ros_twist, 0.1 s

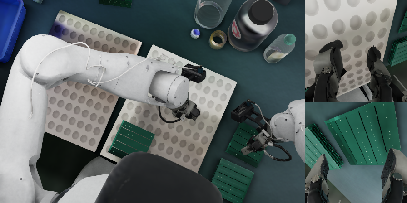R 357 -249 48, -29 16 -94, 84 -44 -33, 85. L 360 -28 79, -2 -38 -93, -7 -92 38, 36. Camera 181 18 1255, 14 6 -99, 41 -91 0

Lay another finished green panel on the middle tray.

right_twist: {linear: {x: -0.003, y: -0.024, z: 0.000}, angular: {x: 0.05, y: 0.02, z: -0.69}}
right_gripper: {position: 0.064}
left_twist: {linear: {x: 0.000, y: 0.000, z: 0.000}, angular: {x: 0.00, y: 0.00, z: 0.00}}
left_gripper: {position: 0.035}
